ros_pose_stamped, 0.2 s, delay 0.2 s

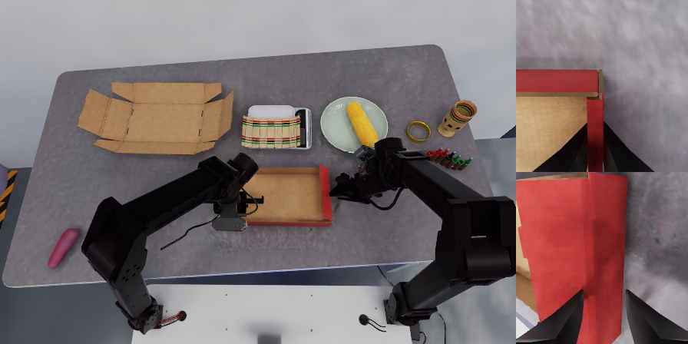R 291 -189 49, 3 64 -77, -5 -76 -64, 32. L 269 97 28, 1 2 -100, 4 100 2, 8. Camera 0 -14 878, 41 4 -91, -2 -100 -5
right_pose: {position: {x: 0.2907, y: -0.1888, z: 0.0492}, orientation: {x: -0.939, y: 0.027, z: -0.005, w: 0.342}}
right_gripper: {position: 0.0324}
left_pose: {position: {x: 0.2692, y: 0.0971, z: 0.0285}, orientation: {x: 0.020, y: 1.000, z: 0.008, w: 0.005}}
left_gripper: {position: 0.0085}

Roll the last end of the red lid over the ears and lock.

right_pose: {position: {x: 0.2926, y: -0.1721, z: 0.0539}, orientation: {x: -0.920, y: 0.021, z: -0.010, w: 0.391}}
right_gripper: {position: 0.0345}
left_pose: {position: {x: 0.2674, y: 0.0972, z: 0.0267}, orientation: {x: 0.019, y: 1.000, z: 0.008, w: -0.002}}
left_gripper: {position: 0.0000}
